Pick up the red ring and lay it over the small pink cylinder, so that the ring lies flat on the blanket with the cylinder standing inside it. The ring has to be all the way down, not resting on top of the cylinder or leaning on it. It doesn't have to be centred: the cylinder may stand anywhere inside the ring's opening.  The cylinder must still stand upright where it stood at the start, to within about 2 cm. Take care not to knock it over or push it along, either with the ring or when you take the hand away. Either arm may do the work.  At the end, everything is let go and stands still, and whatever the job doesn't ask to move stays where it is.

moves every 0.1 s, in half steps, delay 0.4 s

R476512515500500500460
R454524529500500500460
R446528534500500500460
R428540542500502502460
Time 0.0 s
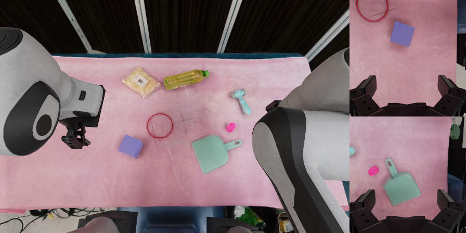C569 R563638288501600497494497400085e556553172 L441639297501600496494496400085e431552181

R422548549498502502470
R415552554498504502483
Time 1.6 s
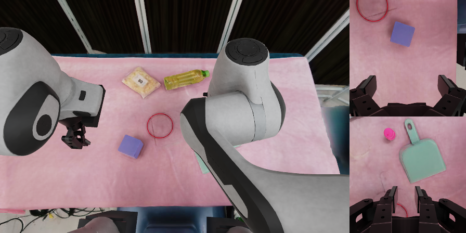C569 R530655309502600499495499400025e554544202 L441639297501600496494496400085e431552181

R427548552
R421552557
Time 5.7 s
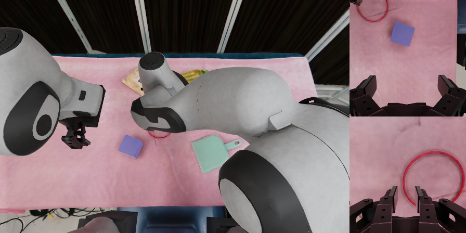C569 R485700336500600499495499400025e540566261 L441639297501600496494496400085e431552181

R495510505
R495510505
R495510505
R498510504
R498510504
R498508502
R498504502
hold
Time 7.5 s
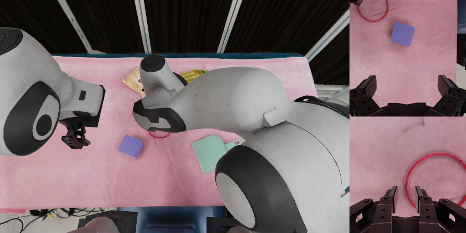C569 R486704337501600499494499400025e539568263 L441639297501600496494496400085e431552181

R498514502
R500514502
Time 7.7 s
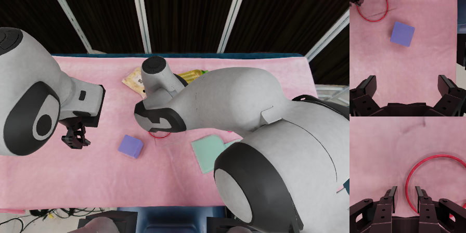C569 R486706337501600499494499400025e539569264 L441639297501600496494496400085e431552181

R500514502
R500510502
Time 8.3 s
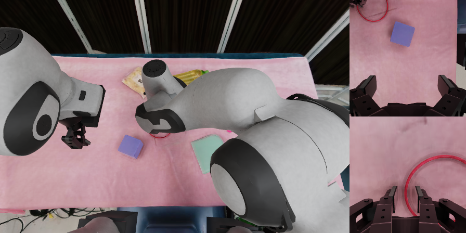C569 R486709337501600499494499400025e538571265 L441639297501600496494496400085e431552181

hold
hold
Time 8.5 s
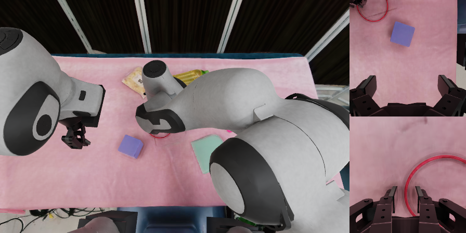C569 R486710337500600499494499400025e538571266 L441639297501600496494496400085e431552181

hold
R500500500502500500475
R500500500502500500475
R500502498500500500476
R500502496500500500491
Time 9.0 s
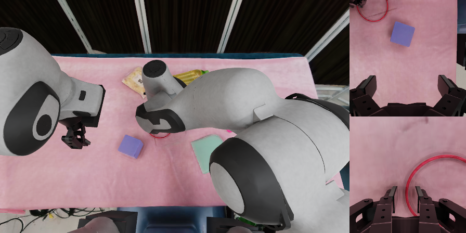C569 R486710337500600499494499400025e538571266 L441639297501600496494496400085e431552181

R502502496500500500495
R502502496500500500495
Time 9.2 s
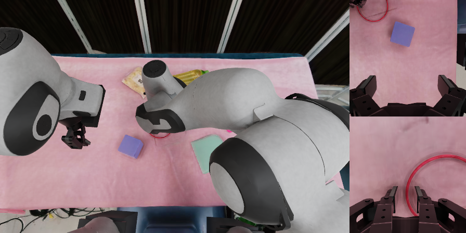C569 R486710338500600500494500400009e538571266 L441639297501600496494496400085e431552181

R502502496500500500495
R502502496
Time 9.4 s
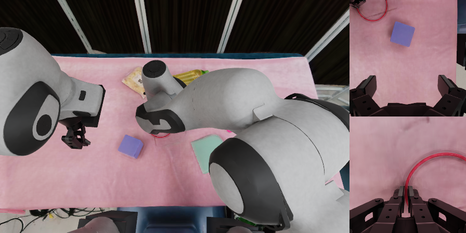C569 R486710338500600500494500400005e538571266 L441639297501600496494496400085e431552181

R502502496
R502502496
R502502496
R502476496
R502450496
R508406497
R515364496
R554350490
R589352483
R614394476494498501495
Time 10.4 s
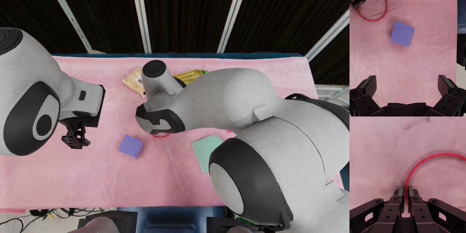C569 R486708339500600501494501400005e539570264 L441639297501600496494496400085e431552181

R623436469494498501495
R617468464492496503495
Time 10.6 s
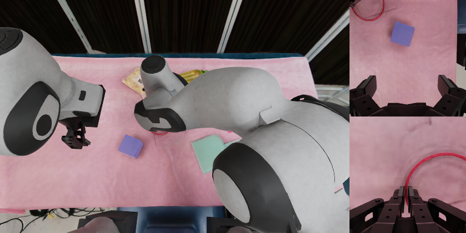C569 R487699340501600502493503400005e540566261 L441639297501600496494496400085e431552181

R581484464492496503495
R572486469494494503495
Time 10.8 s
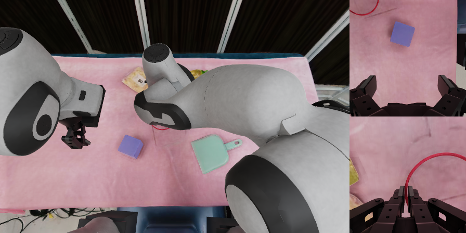C569 R494689342501600503492503400005e544562256 L441639297501600496494496400085e431552181

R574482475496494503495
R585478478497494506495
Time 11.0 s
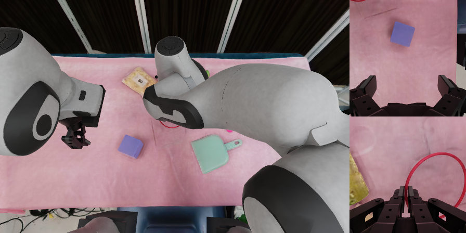C569 R503687342502600503492503400005e547559253 L441639297501600496494496400085e431552181

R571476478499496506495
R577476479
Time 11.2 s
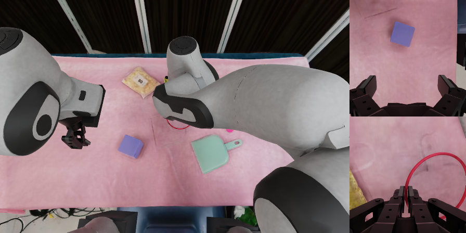C569 R508688341502600501492501400005e548558252 L441639297501600496494496400085e431552181

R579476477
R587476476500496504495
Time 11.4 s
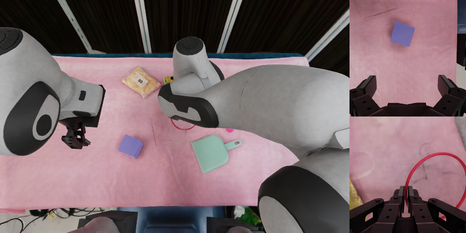C569 R515688341502600500492500400005e550557252 L441639297501600496494496400085e431552181

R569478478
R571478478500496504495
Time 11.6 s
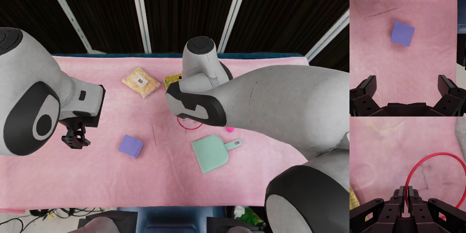C569 R521688341502600500492500400005e552556251 L441639297501600496494496400085e431552181

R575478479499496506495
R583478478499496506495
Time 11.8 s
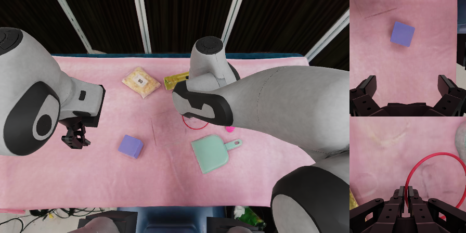C569 R527688341502600500492500400005e554556250 L441639297501600496494496400085e431552181

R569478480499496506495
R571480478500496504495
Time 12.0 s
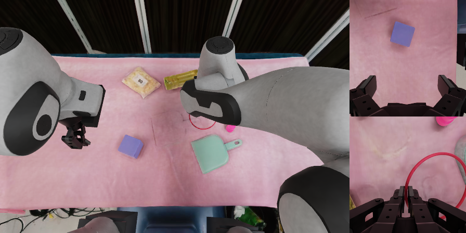C569 R532688341502600500492501400005e555555249 L441639297501600496494496400085e431552181

R569480480500494504495
R567482480500494504495
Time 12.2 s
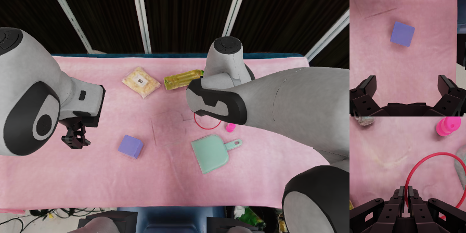C569 R537688341502600500492500400005e556555249 L441639297501600496494496400085e431552181

R563482479499496506495
R541480481499496506495
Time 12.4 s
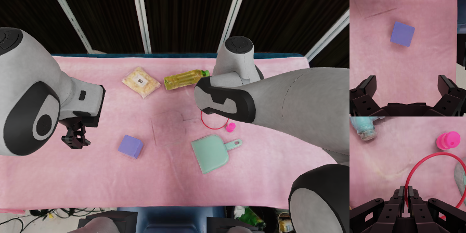C569 R544688341502600500492500400005e558555248 L441639297501600496494496400085e431552181

R531486480501496506495
R521492480501496506495
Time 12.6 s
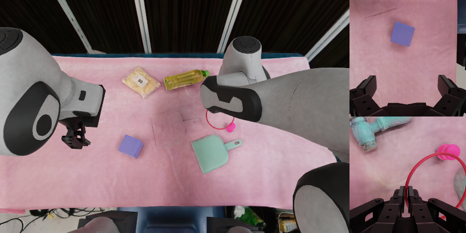C569 R551688341503600500492500400005e559555248 L441639297501600496494496400085e431552181

R519496480501496506495
R519498480499496506495
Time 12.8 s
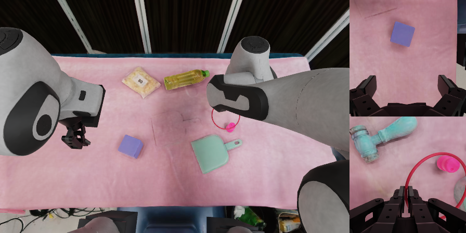C569 R554688341503600500492500400005e560554248 L441639297501600496494496400085e431552181

R516498484499496506495
R514498486499496506495
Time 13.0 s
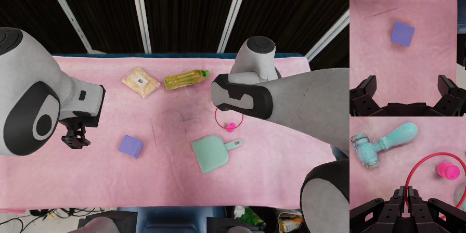C569 R558689341502600500492500400005e561554248 L441639297501600496494496400085e431552181

R514500488499496506495
R513502490499494506495
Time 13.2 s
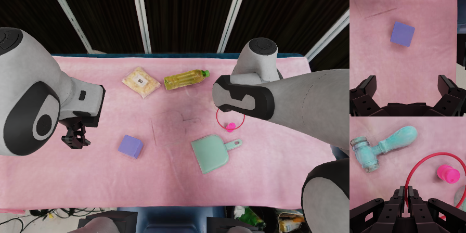C569 R559689340502600500492500400005e561555248 L441639297501600496494496400085e431552181

R511504489499494506495
R505502491499496506495
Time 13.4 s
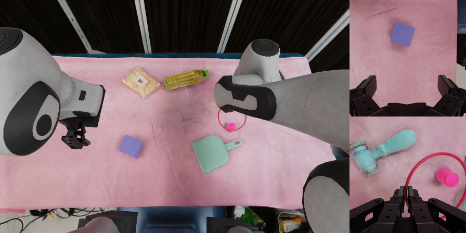C569 R561690340503600500492500400005e562555248 L441639297501600496494496400085e431552181

R501502492499496506495
R497500494499496506495
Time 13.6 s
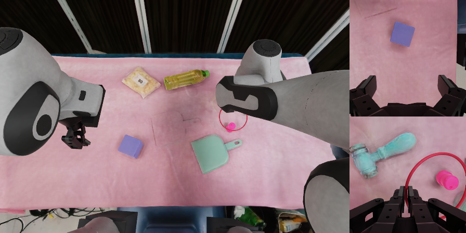C569 R562690340503600500492500400005e562555248 L441639297501600496494496400085e431552181

R497500494499496506495
R497500494499496506495
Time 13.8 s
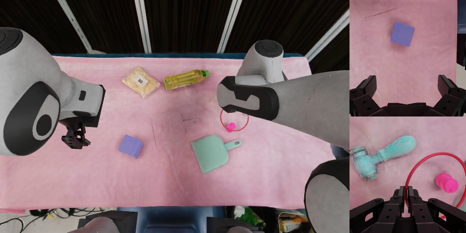C569 R563690339503600500492500400005e562555248 L441639297501600496494496400085e431552181

R497500494499496506495
R497500494499496506495
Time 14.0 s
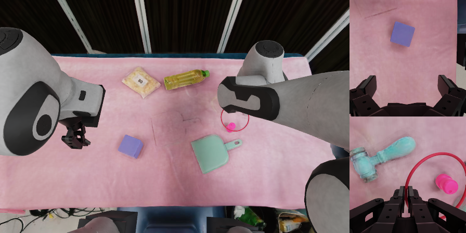C569 R563690339503600500492500400005e562555248 L441639297501600496494496400085e431552181

R497500494499496506495
R497500494
R497498496
R494498497
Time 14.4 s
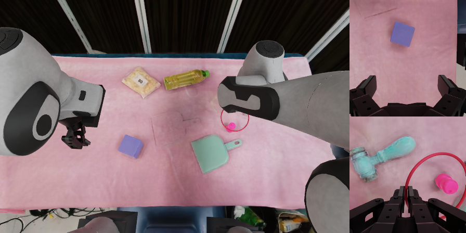C569 R563690339502600500492500400005e562555248 L441639297501600496494496400085e431552181

R494496499
R494496499
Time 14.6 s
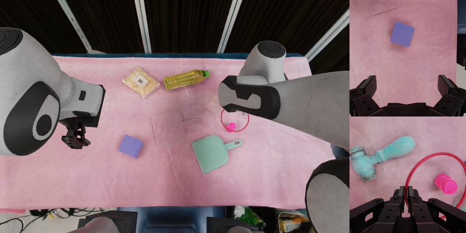C569 R563691339501600500493500400005e562555248 L441639297501600496494496400085e431552181

R492526501
R490550503
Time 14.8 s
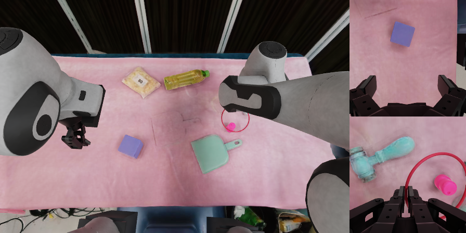C569 R563691339501600499493500400005e563555248 L441639297501600496494496400085e431552181

R488554503
R490562503
R492558503
